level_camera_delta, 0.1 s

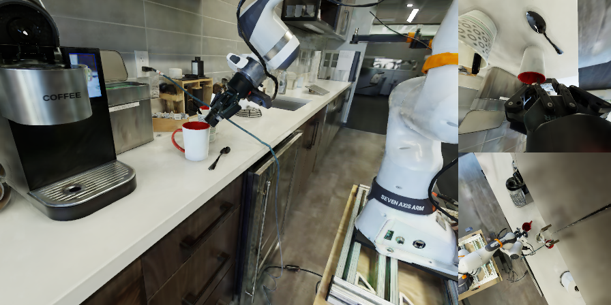R -44 206 704, -61 75 -26, 44 5 -90, 37. Camera 342, 3 40 91, 100 -6 0

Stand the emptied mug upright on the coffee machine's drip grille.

R491491493498496504499
